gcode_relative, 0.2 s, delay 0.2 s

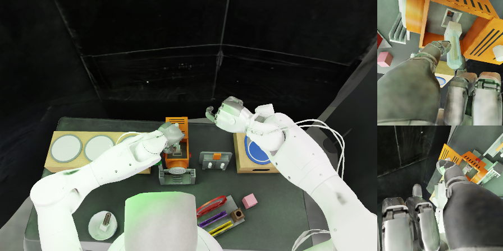R 533 -149 438, 76 15 -63, -17 -89 -42, 46, tips -52 -67 200, -49 -123 200, -26 -78 97, -6 -80 91, 13 -87 80. L 520 3 183, 16 -4 -99, 90 -40 17, 20, tips -44 81 193, -43 109 193, -25 78 97, -4 81 92, 15 85 82. Camera 48 -43 1220, 48 0 -88, 4 -100 2

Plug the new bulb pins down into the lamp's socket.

T1 G91 G1 X0.0 Y0.0 Z0.0 A0.0 B0.0 C0.0 S47.9
T2 G91 G1 X-0.2 Y-0.1 Z-2.4 A0.0 B0.0 C0.0 S0.0
